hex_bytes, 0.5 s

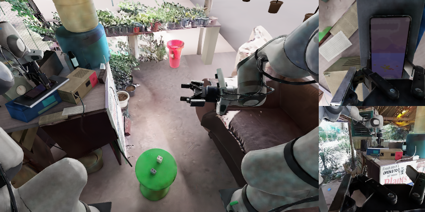R 83 483 563, -99 0 14, 14 0 99, 88. L -678 564 725, 1 100 0, -92 1 39, 76. Camera 1126, -2 71 70, 100 3 0

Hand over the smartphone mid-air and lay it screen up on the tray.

8008008008008008000008007FE7E57FE801803000
